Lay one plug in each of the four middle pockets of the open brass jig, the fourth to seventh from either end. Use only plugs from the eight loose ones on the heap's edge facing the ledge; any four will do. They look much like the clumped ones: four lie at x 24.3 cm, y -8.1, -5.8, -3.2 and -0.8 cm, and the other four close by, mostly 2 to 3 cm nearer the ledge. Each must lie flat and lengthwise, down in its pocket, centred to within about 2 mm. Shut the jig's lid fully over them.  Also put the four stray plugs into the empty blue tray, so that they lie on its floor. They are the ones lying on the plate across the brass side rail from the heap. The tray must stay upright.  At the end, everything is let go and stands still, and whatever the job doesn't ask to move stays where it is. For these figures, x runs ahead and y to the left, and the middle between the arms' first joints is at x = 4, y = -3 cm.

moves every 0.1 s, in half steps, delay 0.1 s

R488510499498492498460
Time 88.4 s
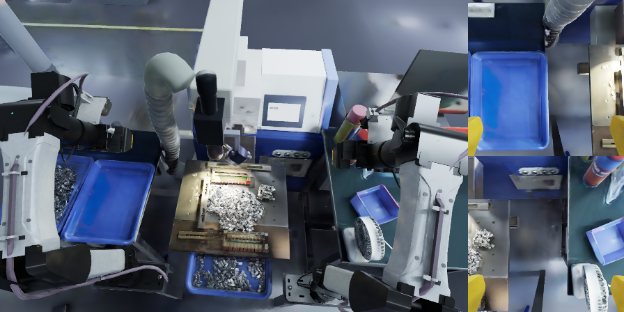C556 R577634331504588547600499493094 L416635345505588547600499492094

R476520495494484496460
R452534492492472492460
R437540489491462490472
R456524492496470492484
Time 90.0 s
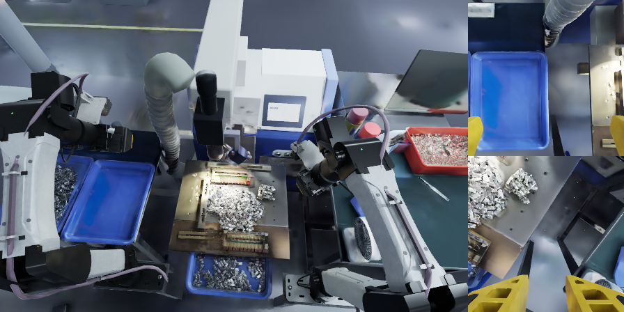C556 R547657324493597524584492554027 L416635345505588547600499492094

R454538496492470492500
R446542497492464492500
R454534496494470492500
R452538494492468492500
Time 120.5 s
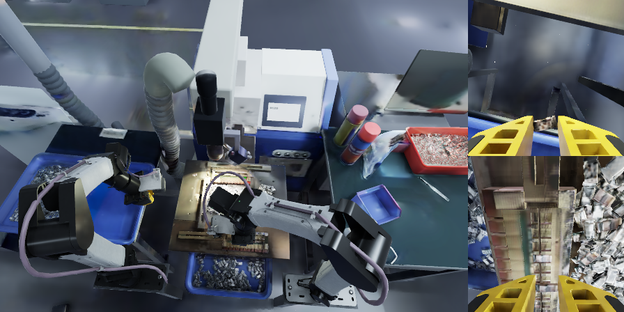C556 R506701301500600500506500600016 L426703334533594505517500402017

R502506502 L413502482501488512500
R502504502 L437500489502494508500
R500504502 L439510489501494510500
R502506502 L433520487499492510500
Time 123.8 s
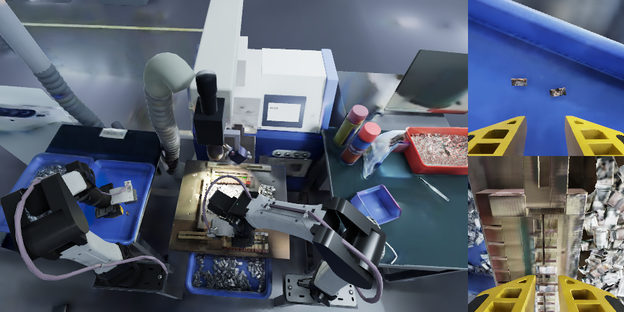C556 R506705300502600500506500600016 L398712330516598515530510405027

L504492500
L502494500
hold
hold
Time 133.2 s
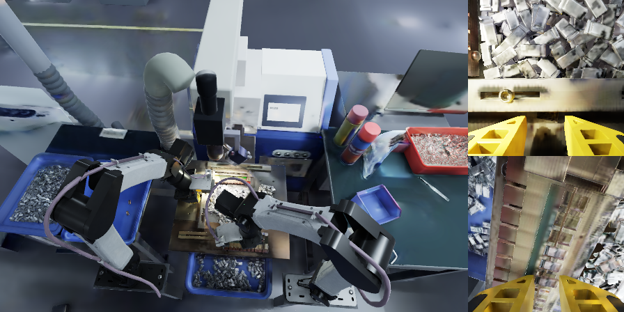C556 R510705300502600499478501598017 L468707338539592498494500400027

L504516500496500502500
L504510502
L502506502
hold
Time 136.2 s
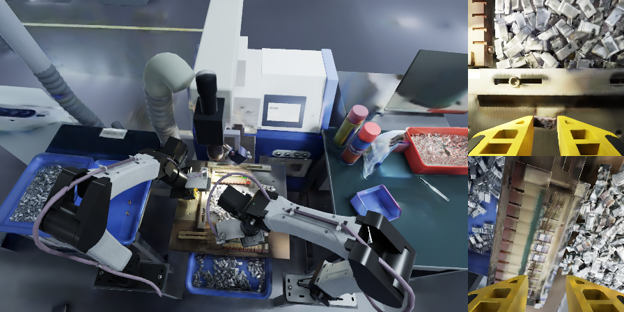C556 R508696301493600506476493597027 L462702338541591502496504400016

R489508513498480494500 L408476501510506495500
R494508508498484494500 L438474501512508495500
R493508510496484494500 L440478503512506497500
R491508512496482494500 L430482506508500502500
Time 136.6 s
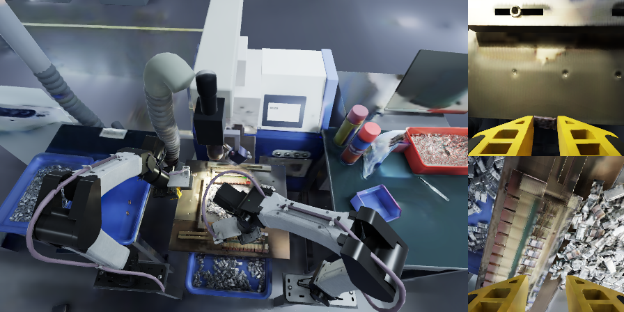C556 R506696303494600505468493594027 L451701339541591502497504400016

R487508517496480494500 L412484511506494504500
R493510512496484494500 L434484509506498504500
R493510512496482494500 L435488517506496506500
R491510512496480494500 L425492524505490510500
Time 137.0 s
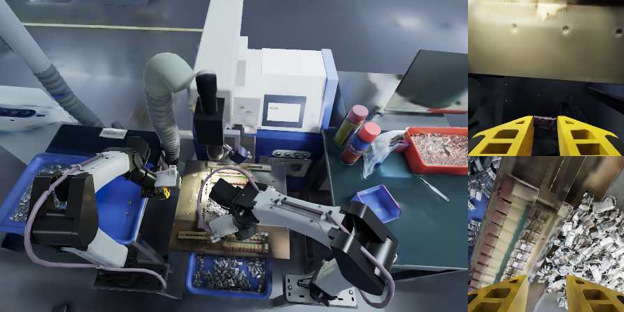C556 R504696306495600504460494591027 L440702338540592502502501400016

R487508517498478494500 L406496533503484514500
R493510512498484494500 L425492528505488512500
R493510512496484494500 L425494528505488514500
R493510514496482492500 L419494528503486514500
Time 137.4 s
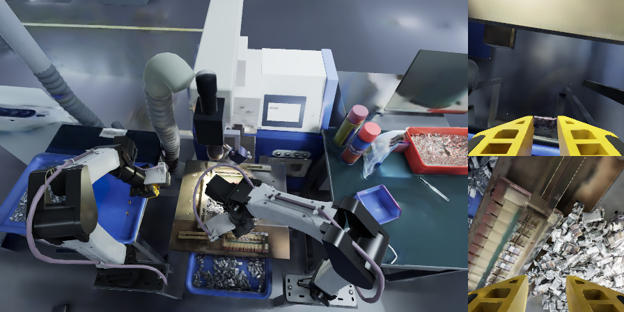C556 R501695308495600504452494587027 L429704341536593504511500401016

R487510519496480494500 L403498531501482516500
R493512512498484494500 L423494524501488514500
R493512512498482494500 L423500522501488516500
R493512512496480494500 L417508522499484516500
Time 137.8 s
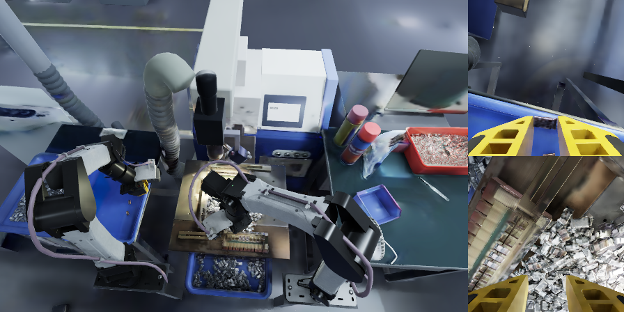C556 R499695310496600503444495583027 L419706345531595504520498402016

R489510519496478494500 L403514527499480518500
R495512512496484494500 L425506520499484516500
R493512512496482494500 L435520519503490514500
R491512512496482492500 L439536521507494510500
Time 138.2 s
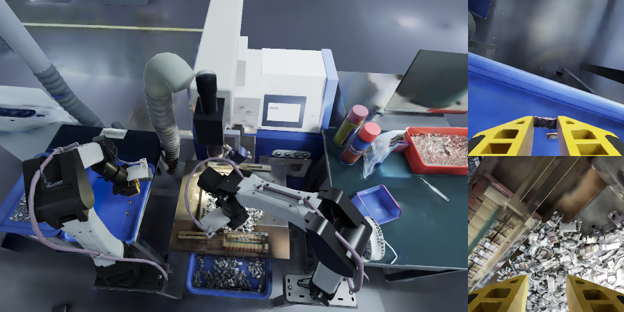C556 R496695313497600503437496578027 L410711346526596503528495404016

R487512519496478492500 L433554517504496508500
R483514523496474492500 L444554509502498508500
R481514525498470492500 L456548506502502508500
R483518525498466492500 L468524504504502506500
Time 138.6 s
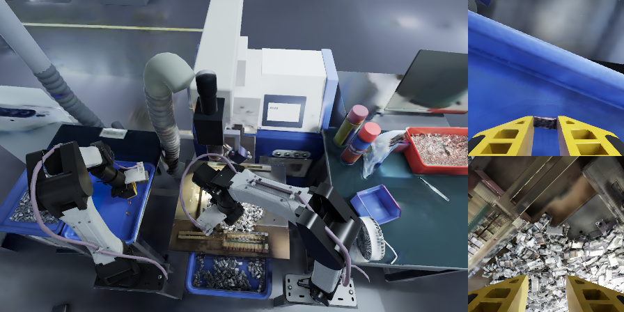C556 R492694316498600502428497570027 L403722349524597504531496405016

R487522523498466492500 L476506499
R491534520496474492500 L480494497502502504514
R495546518496482492500 L482492497502500504506
R503548510498490492500 L482492497
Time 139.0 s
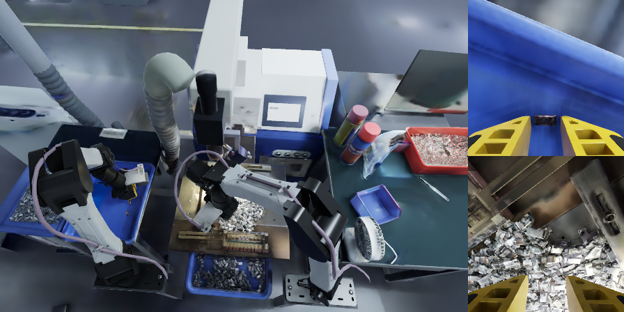C556 R489697319499600501419499559027 L402724349524597504531496405026

R504544506498494494500 L482492497
R506536504498496494500 L484474499508500506500
R512538499496498492500 L490460501512502507500
R514538497496498492500 L494450502514502509500
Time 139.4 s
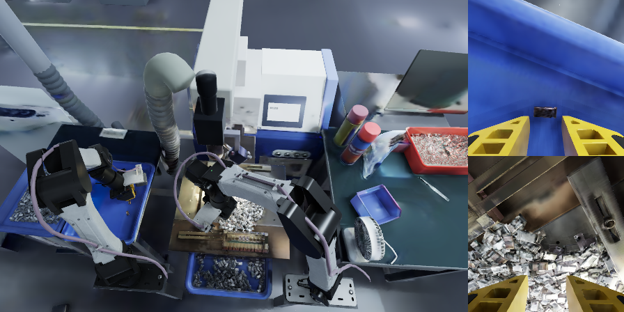C556 R488699320499600501418498557027 L401723348523597505531497405023

R514534497496500492500 L494448506514500509500
R518534495496500492500 L496456502512500507500
R518536495495500490500 L500466500510500505500
R520536493495500490500 L500468498508500504500
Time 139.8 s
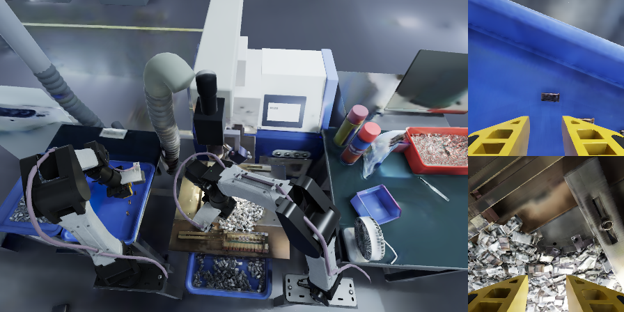C556 R487699321498600502418497557027 L400717349520597511531504405023

R520536493495500490500 L500470500508500504500
R520536493495500490500 L500468500508500504500
R520536493495500490500 L500468498508500504500
R520536493495500490500 L500474498506500504500
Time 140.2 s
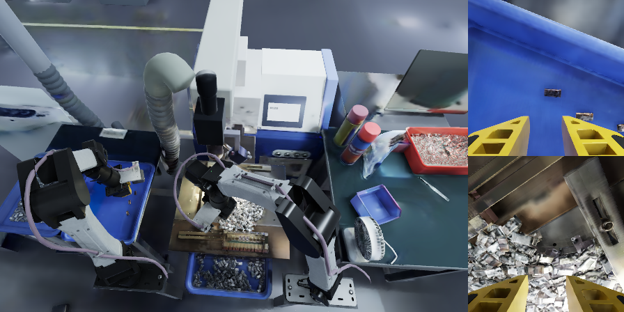C556 R488700320498600501418498557027 L400714349519597514530508405023

R516528495496500492500 L502482496
R510516499 L502486494
R504506504 L502486494
R502502502 L502486498
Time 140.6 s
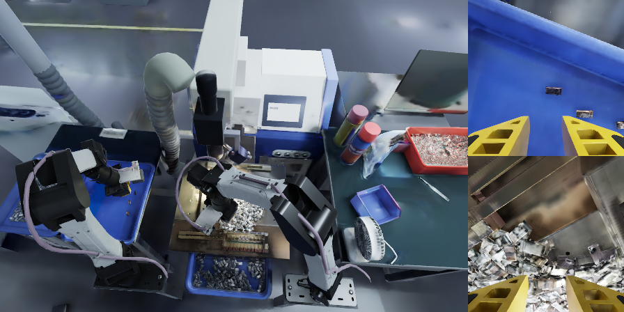C556 R490704320501600499418501557027 L400714349518597515530509405023

L500486498
L500488498
L502494498
hold
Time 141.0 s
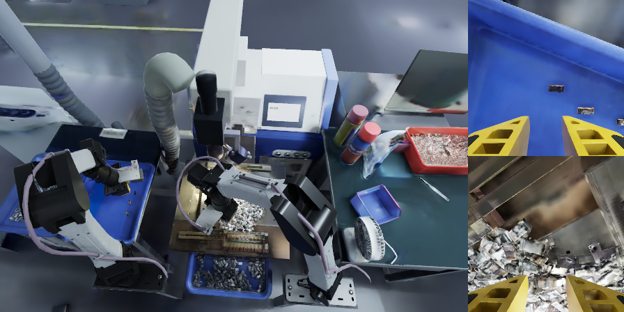C556 R490704320502600500418502557027 L400712349517597517530511405023

hold
hold
hold
R500500500500500500483 L510492495500500498494
R500500500500500500483 L518486493500500496494
